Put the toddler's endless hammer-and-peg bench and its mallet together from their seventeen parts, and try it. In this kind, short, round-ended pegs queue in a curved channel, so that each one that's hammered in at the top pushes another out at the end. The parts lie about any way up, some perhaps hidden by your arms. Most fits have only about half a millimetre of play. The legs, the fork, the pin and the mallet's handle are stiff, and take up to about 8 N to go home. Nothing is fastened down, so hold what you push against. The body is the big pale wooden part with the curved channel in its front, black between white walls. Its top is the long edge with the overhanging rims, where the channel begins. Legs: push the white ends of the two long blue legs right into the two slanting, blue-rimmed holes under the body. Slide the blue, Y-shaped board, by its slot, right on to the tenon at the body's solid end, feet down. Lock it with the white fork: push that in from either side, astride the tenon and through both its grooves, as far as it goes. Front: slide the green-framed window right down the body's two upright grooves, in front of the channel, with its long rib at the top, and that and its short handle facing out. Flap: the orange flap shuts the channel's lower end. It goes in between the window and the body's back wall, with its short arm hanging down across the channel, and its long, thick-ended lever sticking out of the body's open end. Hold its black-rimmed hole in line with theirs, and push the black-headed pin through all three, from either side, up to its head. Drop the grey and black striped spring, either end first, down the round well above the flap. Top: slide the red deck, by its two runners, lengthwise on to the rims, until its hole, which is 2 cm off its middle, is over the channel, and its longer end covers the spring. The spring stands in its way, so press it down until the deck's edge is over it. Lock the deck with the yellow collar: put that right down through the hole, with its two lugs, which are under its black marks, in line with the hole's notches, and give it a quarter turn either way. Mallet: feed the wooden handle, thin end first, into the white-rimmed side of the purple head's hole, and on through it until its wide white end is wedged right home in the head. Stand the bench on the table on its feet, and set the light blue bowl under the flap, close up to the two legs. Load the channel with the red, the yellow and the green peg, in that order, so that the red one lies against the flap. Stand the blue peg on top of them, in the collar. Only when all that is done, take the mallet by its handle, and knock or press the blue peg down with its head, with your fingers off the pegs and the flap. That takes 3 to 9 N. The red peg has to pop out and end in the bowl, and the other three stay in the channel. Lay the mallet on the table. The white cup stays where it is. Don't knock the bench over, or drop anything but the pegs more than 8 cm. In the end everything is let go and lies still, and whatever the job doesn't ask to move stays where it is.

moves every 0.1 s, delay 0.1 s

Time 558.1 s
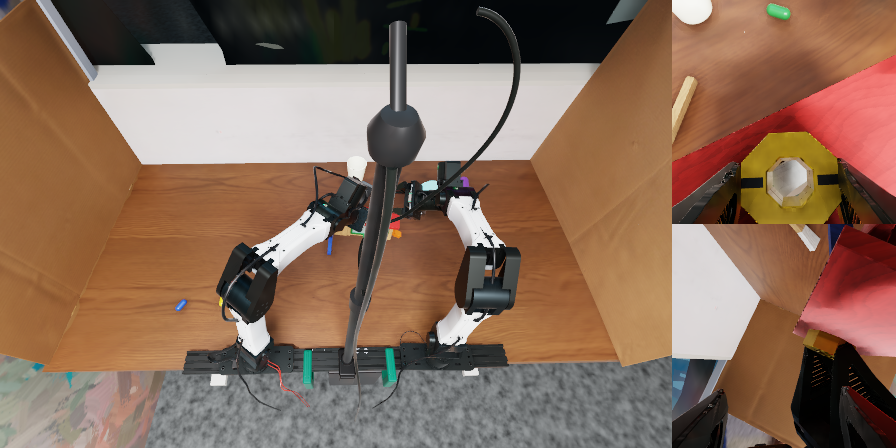C557 R539696390417546533488543411052 L522706387542573553578500438041

L511500490504544500500
L511499492505543499500
L511499494505543499500
L511499497505543499500
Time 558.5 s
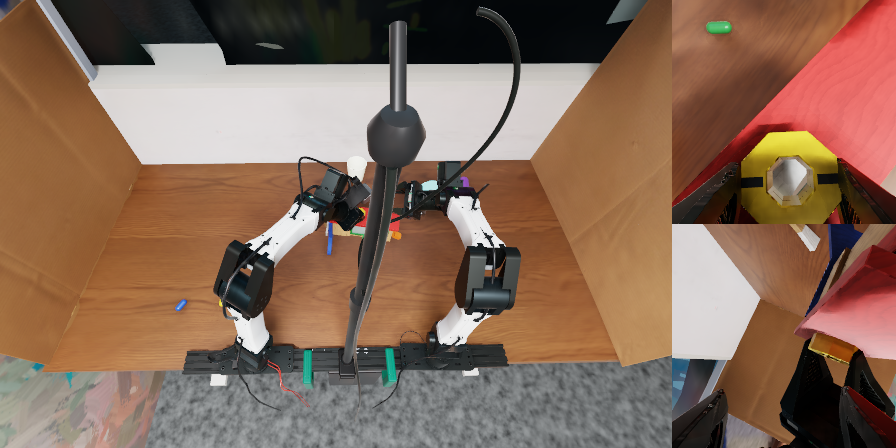C557 R539696390417546533488543411052 L522705385560573534548501412041

L509499499507542499500
L508500501508541498500
L506501503508539498500
L505501505507537498500
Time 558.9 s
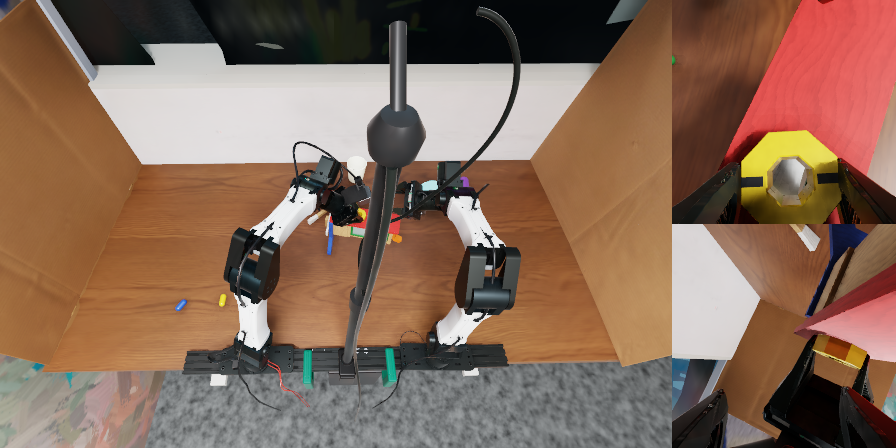C557 R539696390417546533488543411052 L522705384568573508511500401041

L504502507506531498500
L503502509506526498500
L502502511504517500500
L501501512503511501500
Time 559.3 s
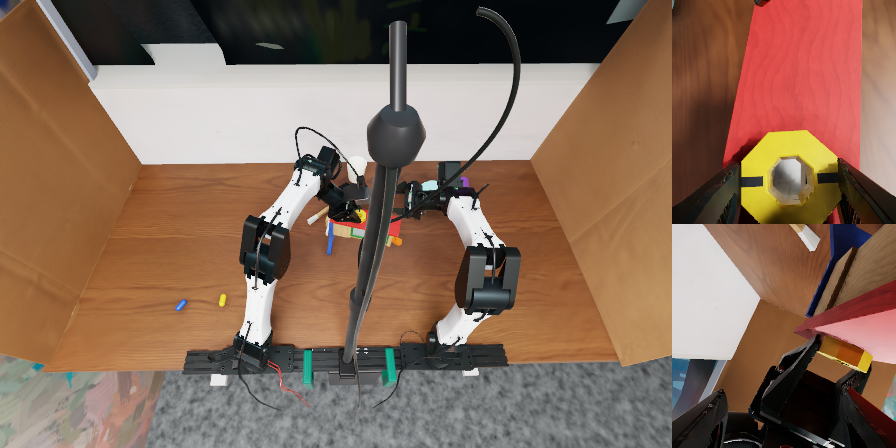C557 R539696390417546533488543411052 L522705383568572487483497401041

L501501512503505501500
L501501511504503500500
L501501511505501500500
L502501511504500500500
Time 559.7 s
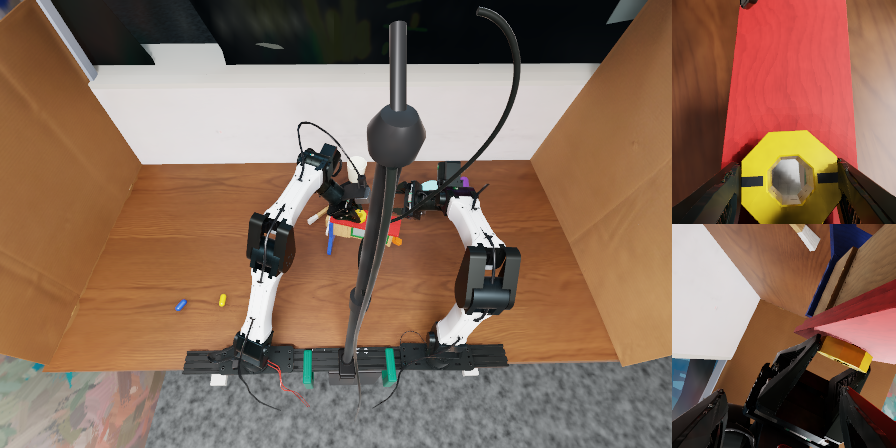C557 R539696390417546533488543411052 L522705383567572483479497402041

L501501511504500501500
L501501511504500501500
L501501510504500501500
L500501508503500501500
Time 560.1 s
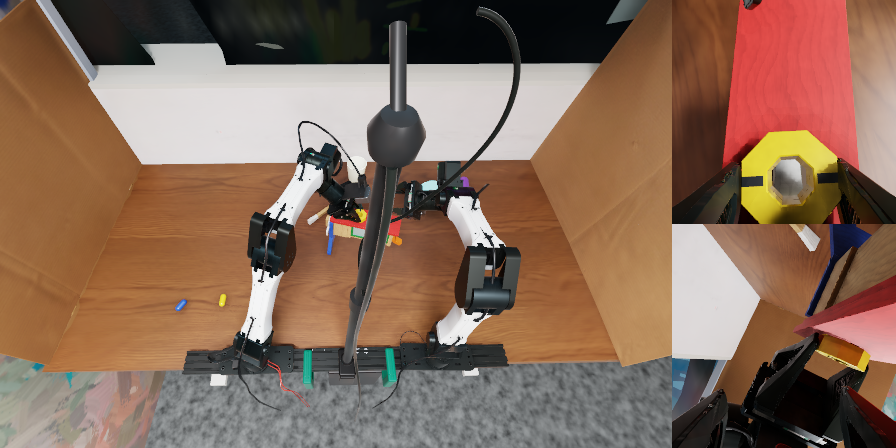C557 R539696390417546533488543410052 L522705384567572483478497402041

L500501506503499501500
L499501504
L498502503
L498502502
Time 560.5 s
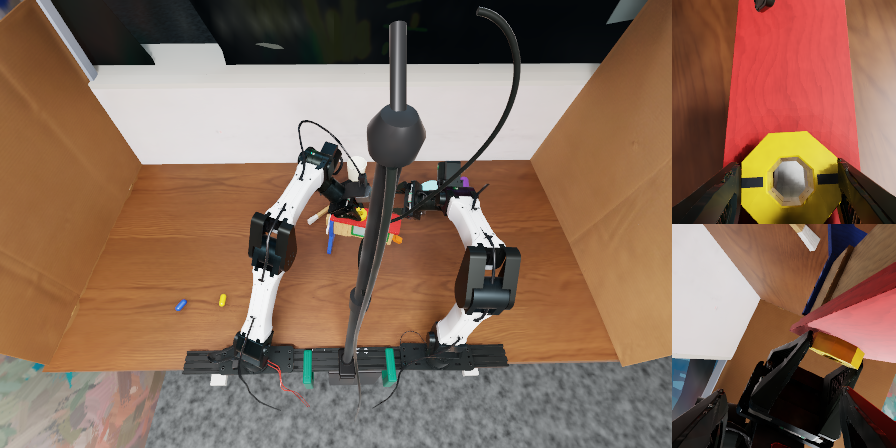C557 R539696390417546533488543410052 L522705385568572484478499402041

L498502501
L498502500
L498501500
L498501500
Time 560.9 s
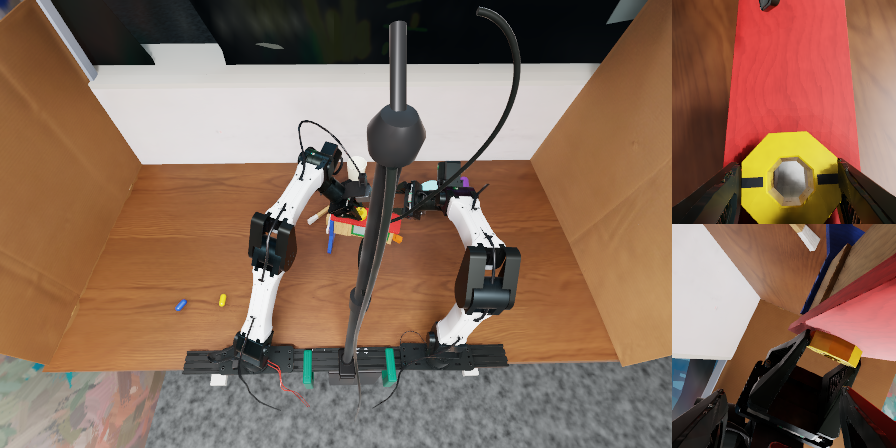C557 R539696390417546533488543410052 L522705385568572484478499402041

hold
hold
hold
hold
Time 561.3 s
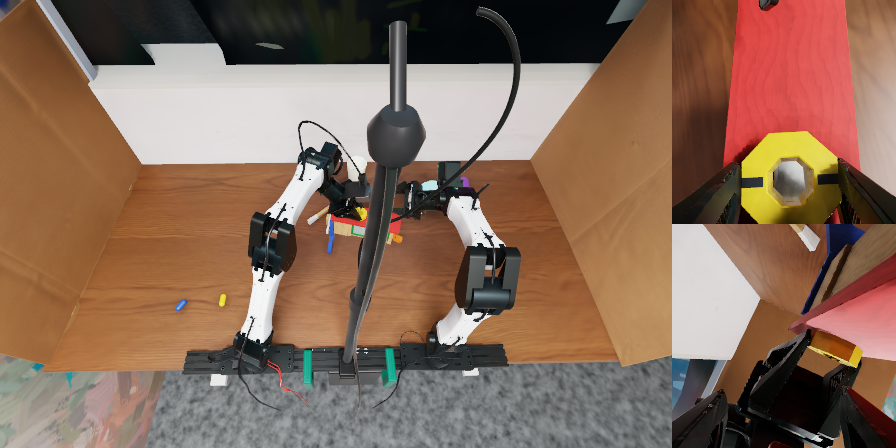C557 R539696390417546533488543410052 L522705385568572484479499402041

L499500500500500501516
L499500500500500501516
L499500499500500501508
L499500497
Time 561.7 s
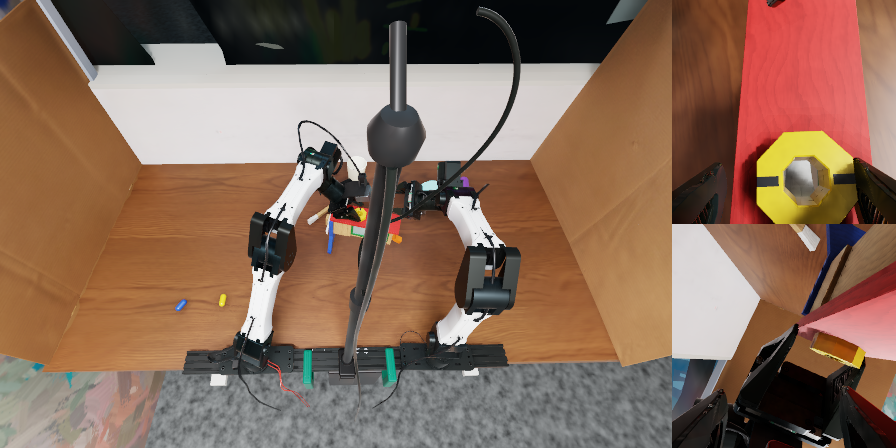C557 R539696390417546533488543410052 L522705386568572486479500402056

L499500497
L499500497
R511500512498505494478 L493492499500502500500
R522500523495509488478 L486484500
R540506540494514481489 L475475506499497500500
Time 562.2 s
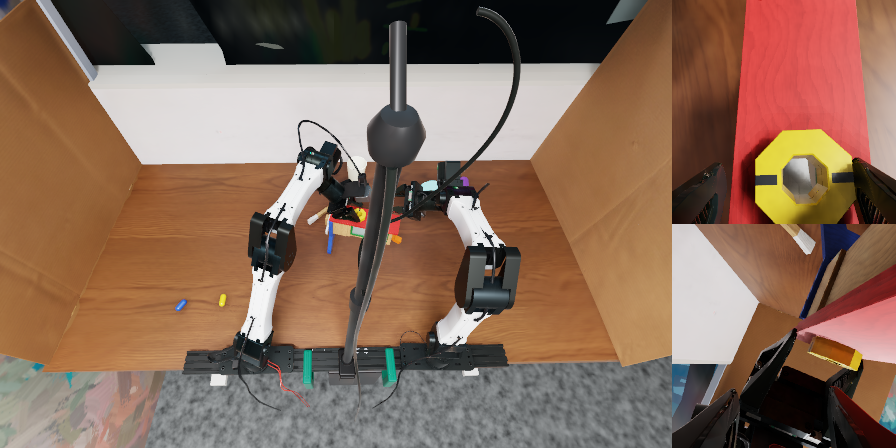C557 R540696391420551532487538408030 L519705384564575484479498402056

R554515551494516476500 L469469515499492499500
R567529551493517473500 L456468519497480501500
R571538547492516471500 L446470520496471504500
R573542538490515471500 L438472513494464506500
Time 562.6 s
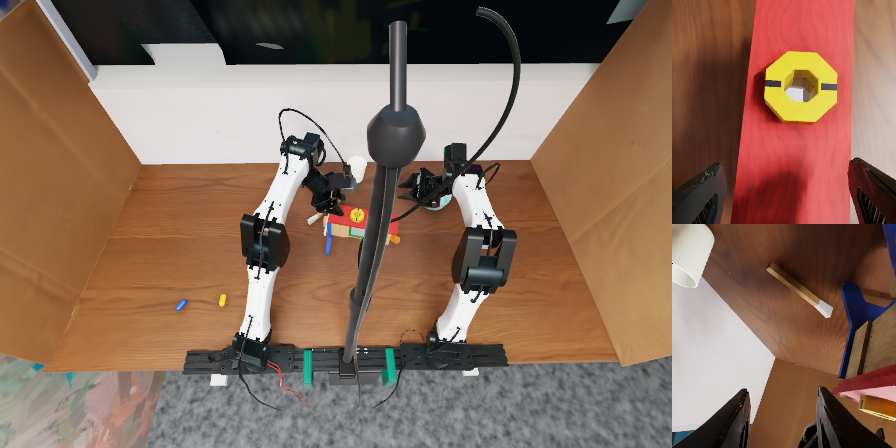C557 R557703405440571536480530407030 L503701390558581491496492400056

R575543532490514471500 L436467504494460506500
R576544525489512472500 L438467496496460504500
R577545519488511473500 L441472495497459503500
R569543514488509477500 L443478491497459502500
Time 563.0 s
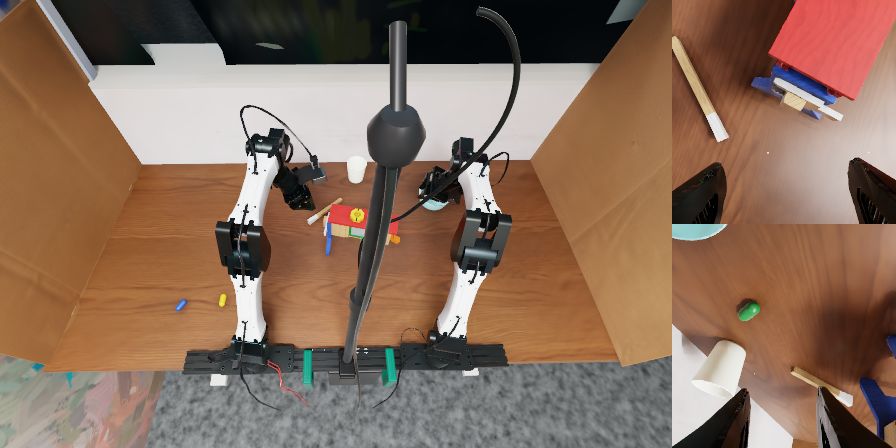C557 R578718414465588530473522406030 L479696390547588508538488408056

R562540510489507480500 L444482489497459502500
R538536510494504487500 L446484485498459501500
R519534511498501492500 L448485483499459501500
R507522508500500496500 L450487480500459500500
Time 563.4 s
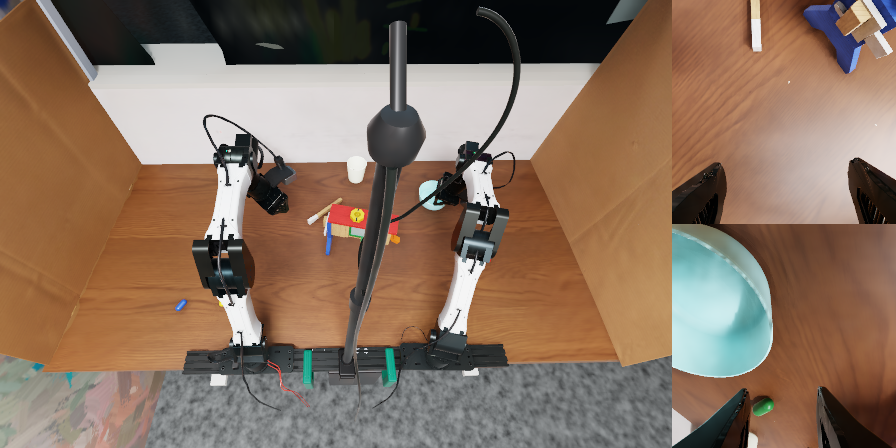C557 R591729417479595525470518406030 L459695384532592521574490433056

R503516501 L451489478501459500500
R502513497497499498500 L453491475502459500500
R503512498 L455493473503458500500
R503512498 L457494471504458500500
